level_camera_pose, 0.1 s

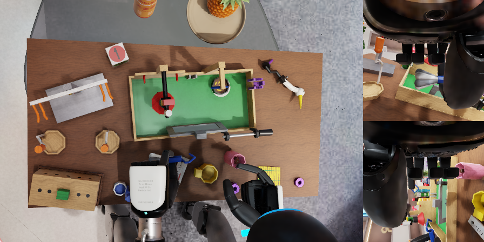R 247 673 -155, -70 17 69, -71 -26 -66, 35, tips -30 -70 206, -29 -122 216, -11 -72 124, 12 -75 124, 33 -86 130. L 115 749 -126, 44 75 49, -22 -44 87, 14, tips 3 86 197, 4 118 204, 10 76 122, 32 81 120, 54 87 122. Camera 1016, 18 98 -5, 98 -18 0
R562668211430517569429474434035t500500500i500500500m500500500r500500500l500500500 L529687218544575549478456587014t500500500i500500500m500500500r500500500l500500500

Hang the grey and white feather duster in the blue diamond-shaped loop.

R562668211430517569429474435032 L535681221559562552469458585000t500499500
